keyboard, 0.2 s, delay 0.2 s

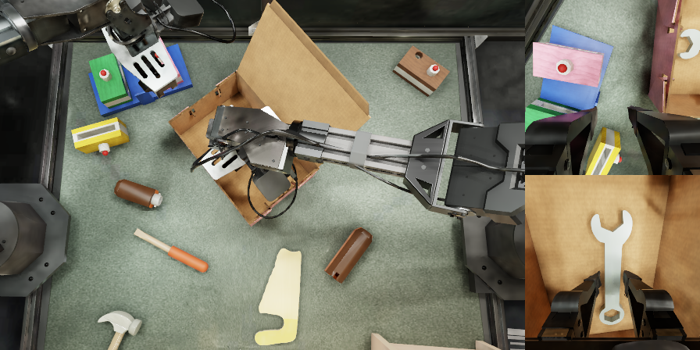R -31 695 175, 11 99 9, 77 -14 62, 27. L -197 596 277, 0 100 0, 63 0 -78, 30. Camera 712, 0 98 18, 100 0 0

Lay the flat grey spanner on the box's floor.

R> r1 z29 L> a1 r2 s26 e6 l3
